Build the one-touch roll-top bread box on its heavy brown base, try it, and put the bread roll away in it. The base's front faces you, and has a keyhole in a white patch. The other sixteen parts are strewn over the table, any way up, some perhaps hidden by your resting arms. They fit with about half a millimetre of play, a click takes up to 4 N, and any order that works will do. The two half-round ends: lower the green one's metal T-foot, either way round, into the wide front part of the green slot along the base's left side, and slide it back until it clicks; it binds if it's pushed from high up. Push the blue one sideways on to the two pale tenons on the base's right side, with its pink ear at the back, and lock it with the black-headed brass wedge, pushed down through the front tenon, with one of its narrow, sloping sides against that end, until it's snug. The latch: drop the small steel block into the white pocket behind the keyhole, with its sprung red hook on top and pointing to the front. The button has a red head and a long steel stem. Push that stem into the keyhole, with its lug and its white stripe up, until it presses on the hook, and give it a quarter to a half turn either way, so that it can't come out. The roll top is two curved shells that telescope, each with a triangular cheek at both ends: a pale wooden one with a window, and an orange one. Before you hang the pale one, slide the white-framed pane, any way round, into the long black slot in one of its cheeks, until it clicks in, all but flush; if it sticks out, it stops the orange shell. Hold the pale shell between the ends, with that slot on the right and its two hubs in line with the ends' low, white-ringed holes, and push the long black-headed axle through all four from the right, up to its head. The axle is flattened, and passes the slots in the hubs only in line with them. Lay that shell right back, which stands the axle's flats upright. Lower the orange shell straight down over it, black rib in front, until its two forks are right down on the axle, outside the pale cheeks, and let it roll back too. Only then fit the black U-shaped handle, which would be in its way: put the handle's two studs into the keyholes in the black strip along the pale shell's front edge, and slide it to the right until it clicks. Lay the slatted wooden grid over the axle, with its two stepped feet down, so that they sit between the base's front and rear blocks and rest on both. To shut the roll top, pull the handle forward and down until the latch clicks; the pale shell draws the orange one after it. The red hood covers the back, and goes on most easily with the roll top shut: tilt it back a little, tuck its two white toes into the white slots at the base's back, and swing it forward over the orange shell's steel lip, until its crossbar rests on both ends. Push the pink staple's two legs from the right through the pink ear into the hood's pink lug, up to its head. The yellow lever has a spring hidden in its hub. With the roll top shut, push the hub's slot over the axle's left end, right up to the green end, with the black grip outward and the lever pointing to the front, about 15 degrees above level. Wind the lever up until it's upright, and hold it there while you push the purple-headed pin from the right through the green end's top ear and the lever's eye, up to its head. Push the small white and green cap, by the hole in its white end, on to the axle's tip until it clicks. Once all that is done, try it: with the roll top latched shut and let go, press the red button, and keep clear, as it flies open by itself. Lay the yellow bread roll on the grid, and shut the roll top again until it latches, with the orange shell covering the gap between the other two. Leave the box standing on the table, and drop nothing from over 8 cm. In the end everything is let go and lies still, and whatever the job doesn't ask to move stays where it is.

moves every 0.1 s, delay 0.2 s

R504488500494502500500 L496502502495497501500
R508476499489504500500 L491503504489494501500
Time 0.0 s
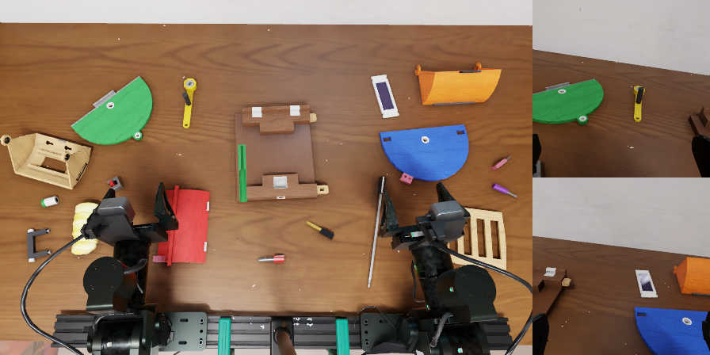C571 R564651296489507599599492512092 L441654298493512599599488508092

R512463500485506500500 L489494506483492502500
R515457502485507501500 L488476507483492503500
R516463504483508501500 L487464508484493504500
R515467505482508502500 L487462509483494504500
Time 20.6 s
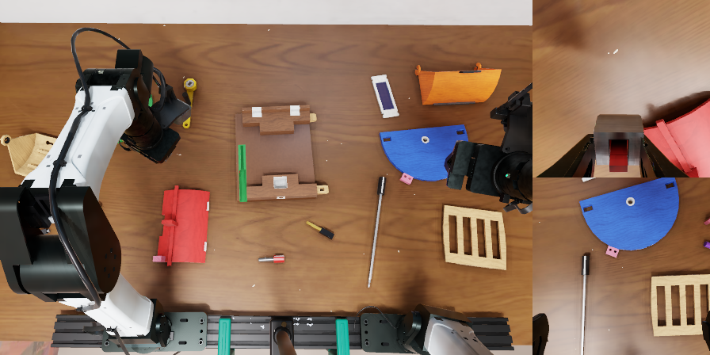C571 R583633299508590543598500482092 L445674322500600502585501448026

L534509500496484500490
L542509499497484500490
L532509499497487500490
L531509497496486500490
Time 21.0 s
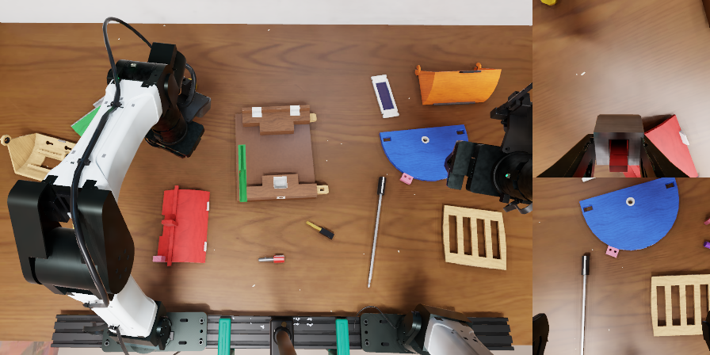C571 R583633299508590543598500482092 L459672323501600503591501458026

L534510495496485501490
L542510494496485501490
L533510495496487501490
L530511494497486501490
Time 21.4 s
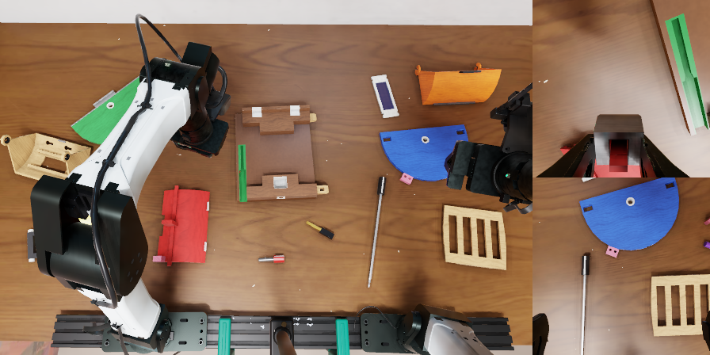C571 R583633299508590543598500482092 L471671322501600503595500468026

L532511491497485501490
L539512488497485501490
L531512491497487501490
L530513489496486502490
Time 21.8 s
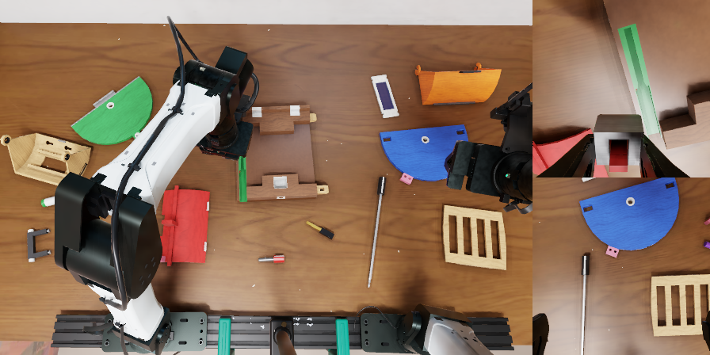C571 R583633299508590543598500482092 L482671320502600502597499478026

L532513488496485502490
L537514485497485502490
L529514487497488502490
L523515488497488502490
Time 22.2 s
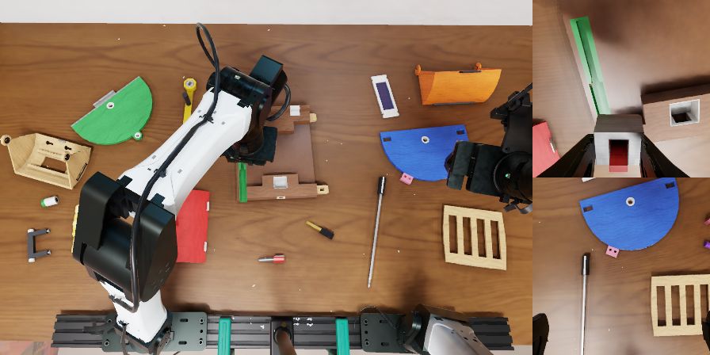C571 R583633299508590543598500482092 L494671316502600502599498488026

L519516490497489502490
L518517490497490503490
L517517491497491503490
L514516493498492503490
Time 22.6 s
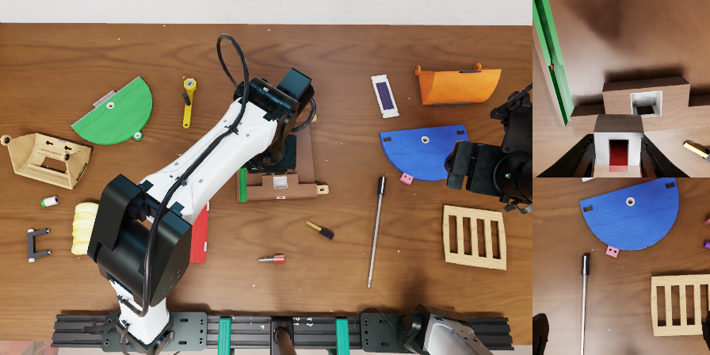C571 R583633299508590543598500482092 L502672312502600501600498496026

L508514496498494503490
L505516498498496502490
L504519499498497502490
L504521498498497502490
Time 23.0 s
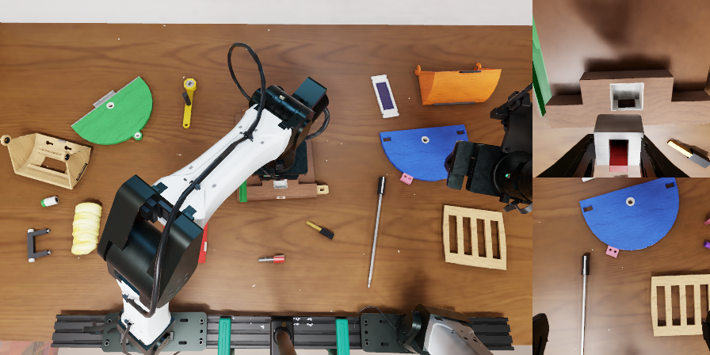C571 R583633299508590543598500482092 L506673310502600500600498502026

L502524496498498503490
L501526494497498504490
L498526492496498505490
L497525492495498505490
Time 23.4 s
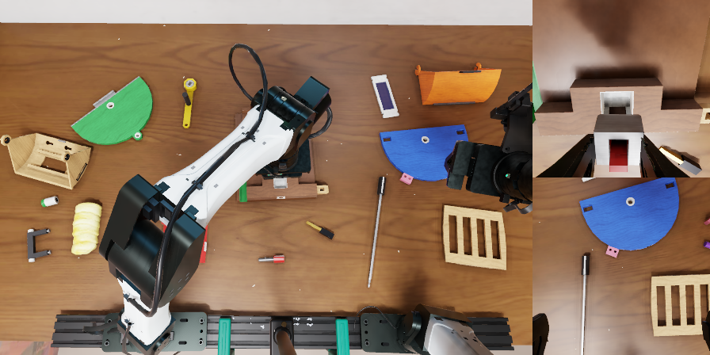C571 R583633299508590543598500482092 L508674311504600503600496503026

L496523493496499505490
L496522493496499504490
L496521493496499504490
L496520493496499504490
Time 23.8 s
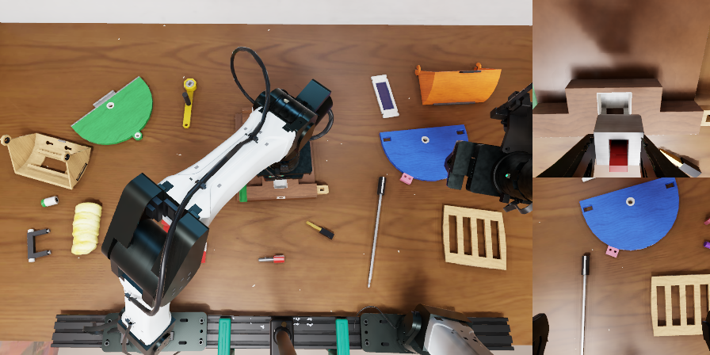C571 R583633299508590543598500482092 L508675311503600502600497504026

L497516494496499504490
L498510497498500502490
L499504499
hold
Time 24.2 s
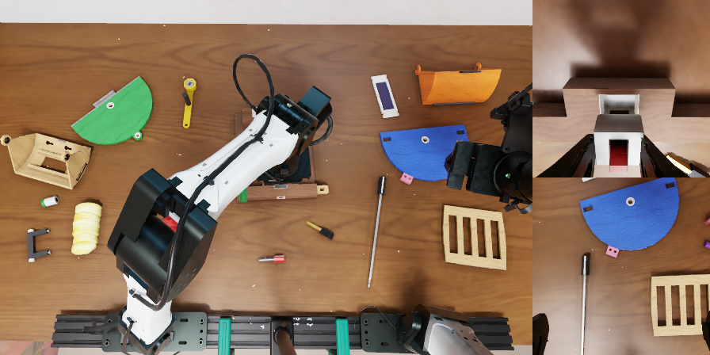C571 R583633299508590543598500482092 L508680309500600499600500505026

hold
hold
L500502502
L500504502502500501490
L500506502
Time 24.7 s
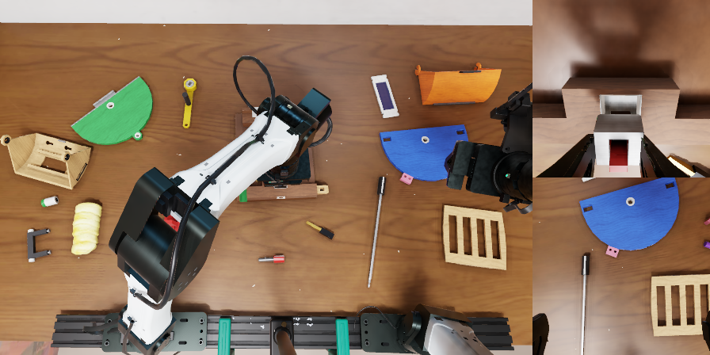C571 R583633299508590543598500482092 L508680309500600498600500505026

L498509500
L498509501
L497508500
L498506500
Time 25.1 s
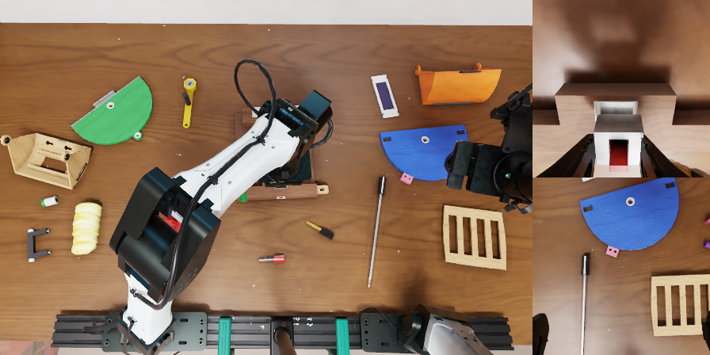C571 R583633299508590543598500482092 L508682309501600500600499505026

L498503501
L498502501
L498502501
L498501501
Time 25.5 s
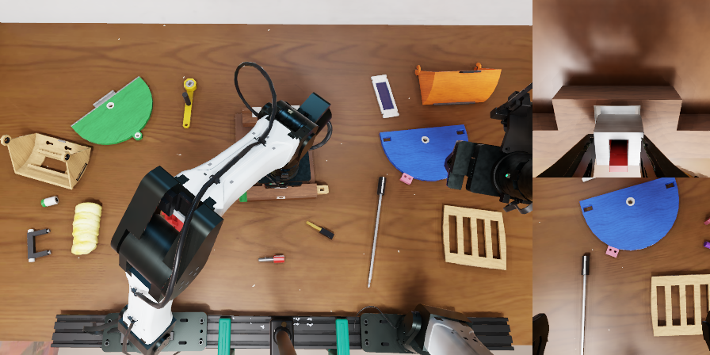C571 R583633299508590543598500482092 L508683309500600500600500505026

L498501501
hold
L499503500
L500506500
L500508500
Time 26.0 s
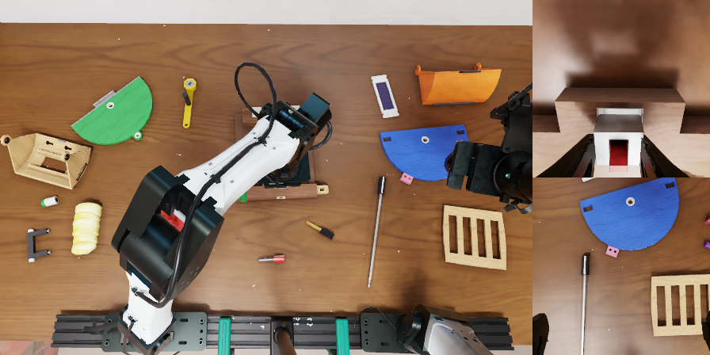C571 R583633299508590543598500482092 L508684309499600500600501505026

L500509499
L500505499
L500503500
L500501500
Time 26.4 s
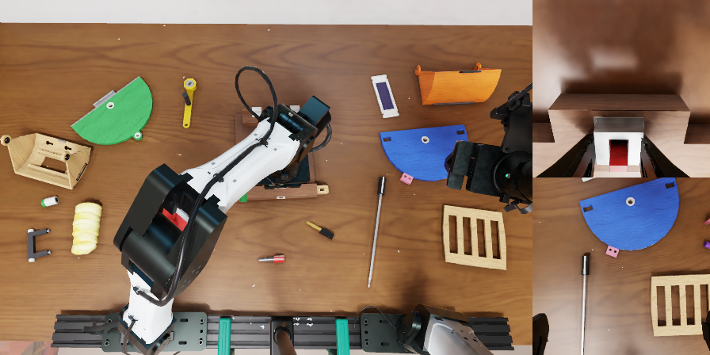C571 R583633299508590543598500482092 L508686309499600500600501505026

hold
L500500500499500500514
L500500500499500500508
L500500500499500499505
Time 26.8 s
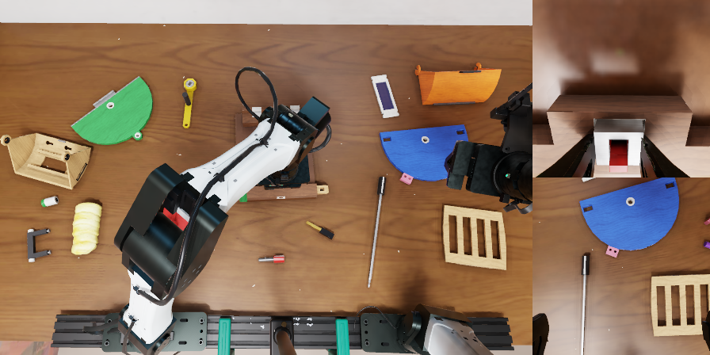C571 R583633299508590543598500482092 L508686309499600500600501505028

hold
hold
hold
hold
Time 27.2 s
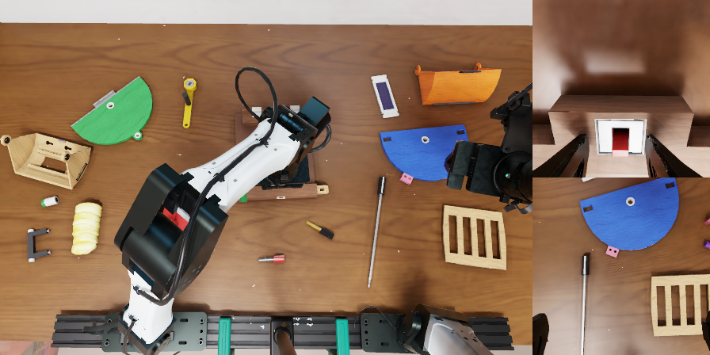C571 R583633299508590543598500482092 L508686309499600500600501505035

hold
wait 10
R489502502500493500500 L501494500
R479503504499486499500 L500487500
R469509506499480499500 L498474503
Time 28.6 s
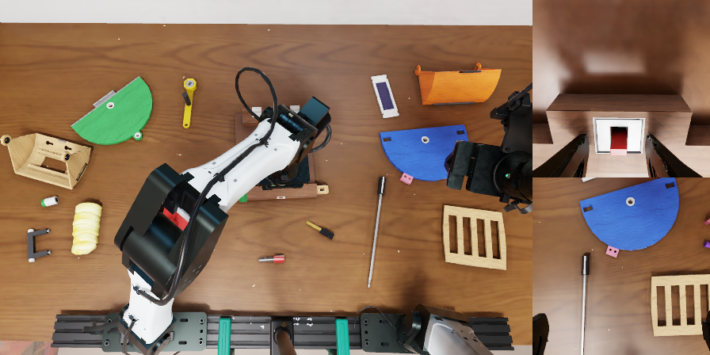C571 R583633299508590543598500483092 L508686309500600500600500505035

R464516508499477499500 L496463508503501499500
R466520506498478500460 L486459513503504494500
R469522503497480500460 L476458517503506491500
R472520502497481500477 L468454518503509488500
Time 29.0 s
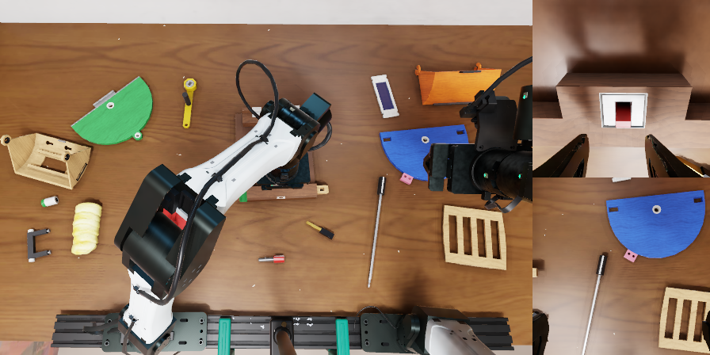C571 R575634301502589545600498498092 L507683307498600495600502504035

R481515500497487500495 L479460515505508490500
R480516500497486500500 L481461512507510488500
R476518500498485500500 L476461509507511487500
R473521499498483500500 L470459507506512486500
